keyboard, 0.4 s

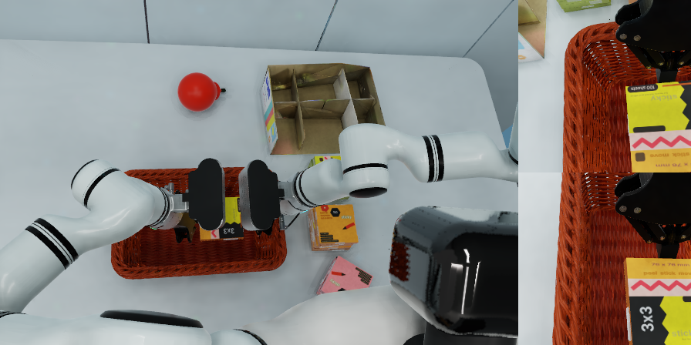R 104 832 278, -34 94 7, -8 -10 99, 0. L 6 832 267, 29 93 21, 9 20 -98, 0. Camera 928, 14 91 40, 99 -15 0

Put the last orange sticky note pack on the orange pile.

R> d78 r21 w3 L> d78 r22 w4
